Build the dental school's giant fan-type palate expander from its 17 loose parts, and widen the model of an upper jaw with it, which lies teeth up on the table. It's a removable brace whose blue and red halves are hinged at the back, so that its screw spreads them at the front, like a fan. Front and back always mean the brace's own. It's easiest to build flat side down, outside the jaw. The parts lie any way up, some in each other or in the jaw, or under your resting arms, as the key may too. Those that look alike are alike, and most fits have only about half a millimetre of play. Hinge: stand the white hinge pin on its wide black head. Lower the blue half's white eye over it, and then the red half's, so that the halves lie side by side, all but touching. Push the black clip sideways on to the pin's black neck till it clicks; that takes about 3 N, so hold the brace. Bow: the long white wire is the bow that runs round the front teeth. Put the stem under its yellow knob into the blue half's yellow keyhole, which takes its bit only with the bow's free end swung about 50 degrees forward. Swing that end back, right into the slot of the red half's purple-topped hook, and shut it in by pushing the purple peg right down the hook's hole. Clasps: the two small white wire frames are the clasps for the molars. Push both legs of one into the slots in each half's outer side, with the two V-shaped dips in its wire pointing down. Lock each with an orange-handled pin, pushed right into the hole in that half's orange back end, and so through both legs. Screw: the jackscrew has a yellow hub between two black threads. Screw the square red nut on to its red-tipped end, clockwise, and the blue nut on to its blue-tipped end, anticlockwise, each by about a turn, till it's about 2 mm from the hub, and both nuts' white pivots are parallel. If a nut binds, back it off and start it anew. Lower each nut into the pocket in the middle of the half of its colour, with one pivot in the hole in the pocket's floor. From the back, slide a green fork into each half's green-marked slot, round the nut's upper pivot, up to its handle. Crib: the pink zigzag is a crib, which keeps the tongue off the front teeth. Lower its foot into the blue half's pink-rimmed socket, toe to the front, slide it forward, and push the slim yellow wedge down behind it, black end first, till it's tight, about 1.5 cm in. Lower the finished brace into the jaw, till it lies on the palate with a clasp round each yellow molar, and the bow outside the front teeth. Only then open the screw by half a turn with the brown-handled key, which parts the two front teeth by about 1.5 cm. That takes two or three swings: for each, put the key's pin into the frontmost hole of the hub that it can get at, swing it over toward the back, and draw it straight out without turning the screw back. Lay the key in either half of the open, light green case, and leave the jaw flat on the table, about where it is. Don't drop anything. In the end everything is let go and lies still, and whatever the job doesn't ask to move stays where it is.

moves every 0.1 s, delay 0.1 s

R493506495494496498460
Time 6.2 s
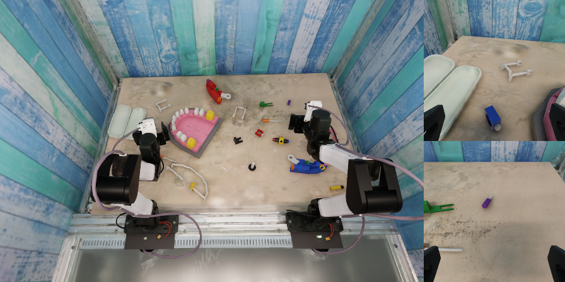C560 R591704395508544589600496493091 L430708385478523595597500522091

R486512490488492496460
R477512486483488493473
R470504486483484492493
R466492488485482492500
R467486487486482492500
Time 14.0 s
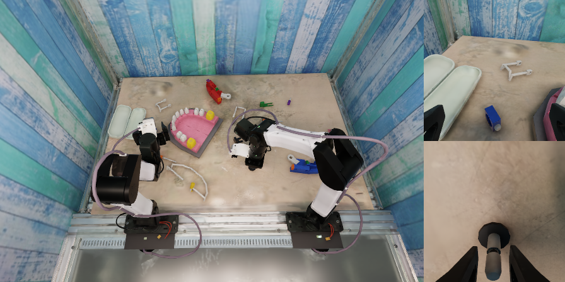C560 R536728348499600500524500597023 L430708385478523595597500522091

R501500500499500500485
R501500500500500500488
R500500500500500500491
R500500500500500500495
R500500500500500500495
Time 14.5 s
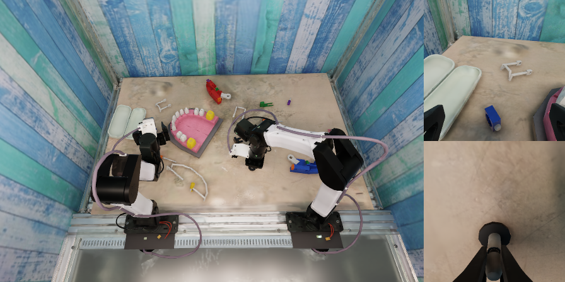C560 R536728348499600500524500597011 L430708385478523595597500522091

R500500500500500500495
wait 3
R502491497499501499490
R505482494497502498490
R496471487498502498490
R485461482
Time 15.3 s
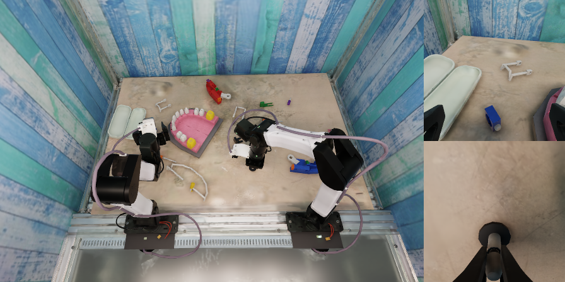C560 R537727346502600498525502597011 L430708385478523595597500522091

R473464476501500502490
R468472470502499503490
R472479469502500503490
R481481481502502503490
R483484487502502504490
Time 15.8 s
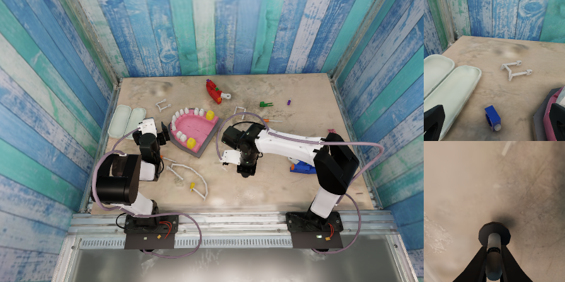C560 R526723335502600498521501598011 L430708385478523595597500522091

R483487490503501505490
R481489489503499505490
R480491489503498505490
R483491494503499505490
R487495498502500505490
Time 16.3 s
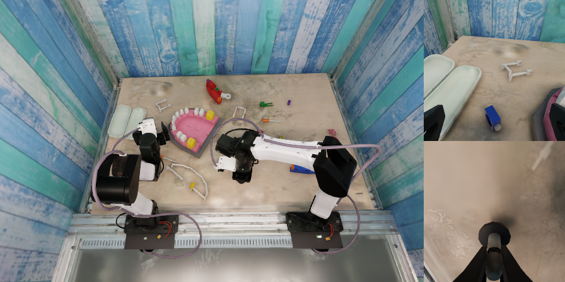C560 R523722331502600499520501598012 L430708385478523595597500522091

R490498500502500504490
R492500500502499504490
R494503499501499503490
R496505497
R496506497500498502490
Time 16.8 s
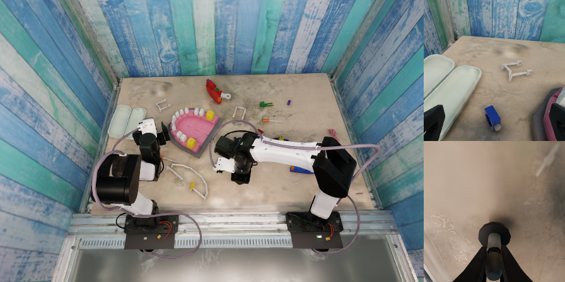C560 R522724330501600499520501598012 L430708385478523595597500522091

R495503498
R494501499
R494500500
R494500499
R495500499
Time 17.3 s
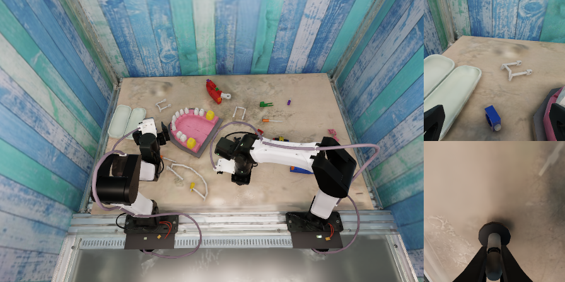C560 R522725330500600499520501598012 L430708385478523595597500522091

R495500499
R496500499
R497500499
hold
hold
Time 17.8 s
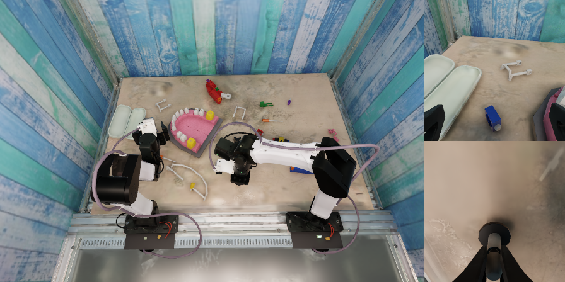C560 R521725330499600500519500598012 L430708385478523595597500522091

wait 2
R499503501
R498506502501500501490
R497509502
R497508502501500502490
R499507501500500501490
R502506500500500500490
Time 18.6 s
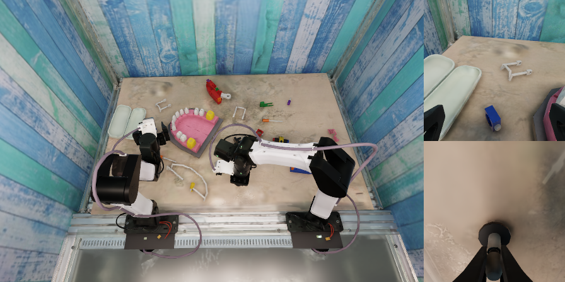C560 R521727330499600500519500598012 L430708385478523595597500522091

R502505500
R502504500
hold
hold
hold
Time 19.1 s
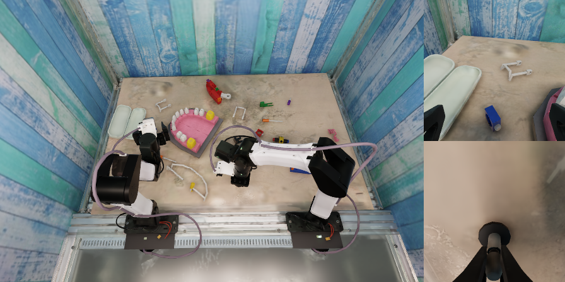C560 R521728330499600500519500598012 L430708385478523595597500522091

hold
R501500500499501499524
R501500500499501499524
R500500501500501499518
hold
R499498501
R499498501
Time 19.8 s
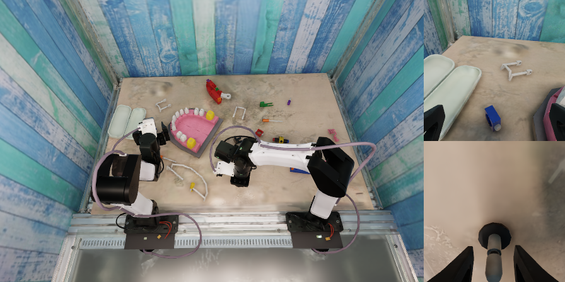C560 R521729330499600500519500598034 L430708385478523595597500522091

R501491500500500499500
R504484499499500498500
R504477498
R506473497
R508470496498501498500
R510465495498502497500
R519459501498508497533
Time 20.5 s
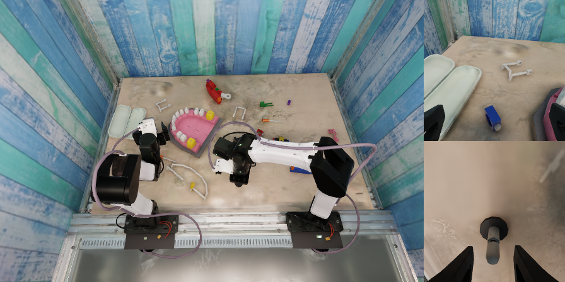C560 R521723330501600499519501598034 L430708385478523595597500522091

R528455507499514498533
R539459514498520497517
R545464517498525497500
R547471516498526497500
R547475513497526496500
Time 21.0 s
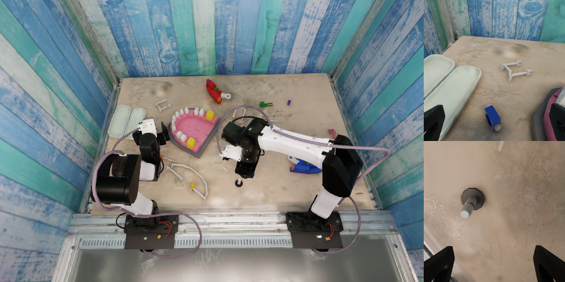C560 R531713338504600497540502591067 L430708385478523595597500522091

R534479505498518498500
R534480504498518498500
R536479505498519498500
R543479508498523498500
R548479509497526497500
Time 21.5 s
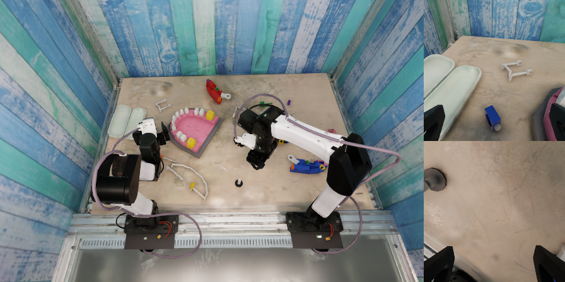C560 R545710345506600492563502578067 L430708385478523595597500522091

R547480507497525498500
R547481505497525498500
R546484503497525498500
R546485501497525497500
R545487499497525497500
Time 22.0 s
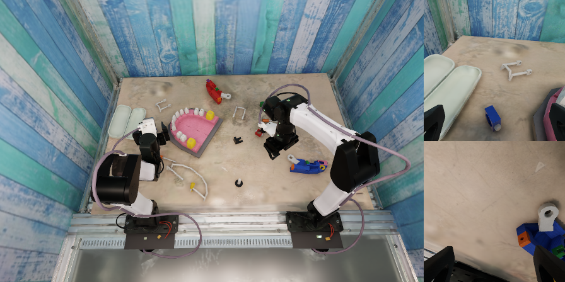C560 R563709351506599486585502553067 L430708385478523595597500522091

R546489498497525497500
R546491497497525497500
R545494496496525497500
R544497493495524497500
R540499492494523497500
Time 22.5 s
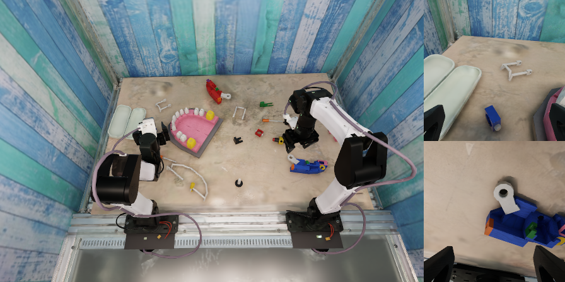C560 R581709355502599483598501522067 L430708385478523595597500522091

R530500490494517498500
R524501489493514498500
R520502489493512498500
R520502489493512498500
R518501489493511499500
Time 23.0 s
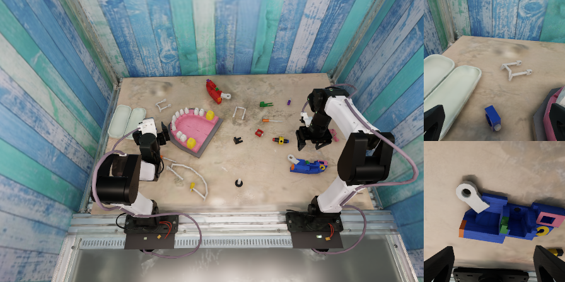C560 R591710356500598481600501503067 L430708385478523595597500522091

R514500489494509499500
R512499490494508499500
R510498490494507499500
R510499490494507499500
R511498491495507499500
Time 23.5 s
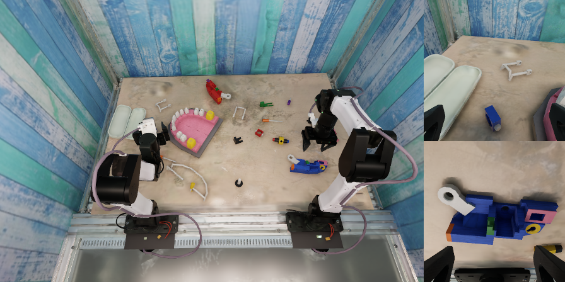C560 R595712356498598478600501494067 L430708385478523595597500522091

R510497491495507499500
R507496491496505499500
R504495492496504499500
R502495492496503499500
R502495492496502500500
